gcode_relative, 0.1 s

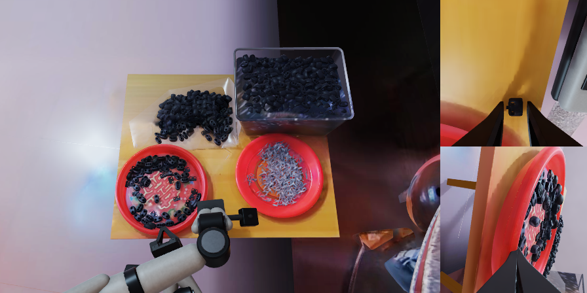R 412 78 28, 79 33 -51, 47 21 86, 0. L 426 -48 13, -1 0 -100, -99 -12 1, 22. Camera 282 -76 980, 36 1 -93, 2 -100 -1

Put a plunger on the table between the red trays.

T2 G91 G1 X0.1 Y-0.6 Z-0.3 A0.0 B0.0 C0.0 S23.3
